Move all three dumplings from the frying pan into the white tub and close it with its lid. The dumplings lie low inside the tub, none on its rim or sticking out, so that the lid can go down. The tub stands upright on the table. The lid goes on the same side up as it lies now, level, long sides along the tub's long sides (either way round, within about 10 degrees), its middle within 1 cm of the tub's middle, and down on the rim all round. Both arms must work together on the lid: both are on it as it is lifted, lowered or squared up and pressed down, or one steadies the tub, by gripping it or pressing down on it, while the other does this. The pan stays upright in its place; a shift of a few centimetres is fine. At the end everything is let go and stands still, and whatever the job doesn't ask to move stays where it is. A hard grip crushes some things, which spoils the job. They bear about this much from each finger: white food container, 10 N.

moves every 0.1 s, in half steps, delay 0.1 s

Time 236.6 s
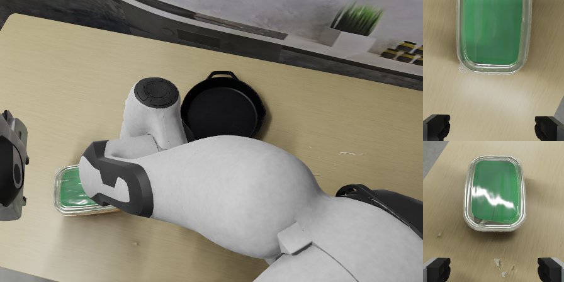C564 R460704331474596496486500599078e526587255 L401704323493600498513499401078e436571248

done
